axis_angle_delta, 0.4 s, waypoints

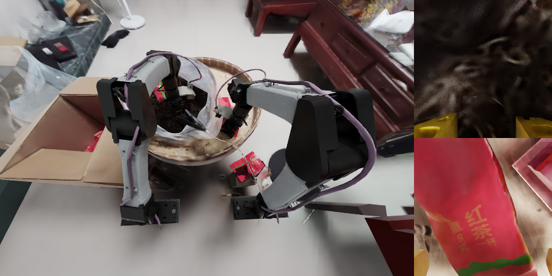R 335 -133 462, 2 6 -100, 79 -61 -2, 81. L 472 134 469, 3 0 -100, -92 -38 -3, 36. Camera 49 8 981, 42 -4 -91, -4 -100 2

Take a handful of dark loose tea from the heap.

right position: 0.3 0.1 -1.2; rotation: 0.31 -0.57 -0.76 1.3; gripper: 8.0
left position: 0.1 -0.1 -1.8; rotation: 0.04 1.00 -0.01 0.5; gripper: 3.5
